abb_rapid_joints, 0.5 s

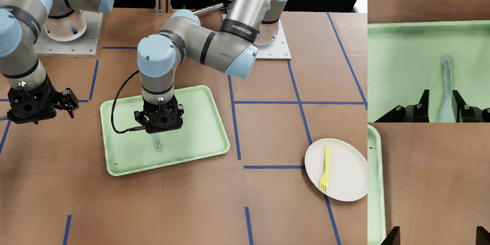R joints 84 -87 121 -126 -89 -19, 460 -288 130, 0 0 -100, 22 -98 0, 87. L joints -117 -114 -105 -51 90 -38, 454 -6 74, 0 0 -100, 19 -98 0, 30. Camera 857 17 801, -50 6 -87, 2 100 5
T_ROB_R: MoveAbsJ [83.9,-87.2,121.4,-125.7,-89.0,-18.8], vmax, fine, tool0;
T_ROB_R: g_MoveTo 87.1;
T_ROB_L: MoveAbsJ [-117.4,-113.6,-105.0,-51.4,90.3,-38.2], vmax, fine, tool0;
T_ROB_L: g_MoveTo 30.4;

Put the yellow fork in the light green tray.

T_ROB_R: g_MoveTo 87.3;
T_ROB_L: MoveAbsJ [-99.2,-113.2,-105.6,-51.3,90.4,-8.2], vmax, fine, tool0;
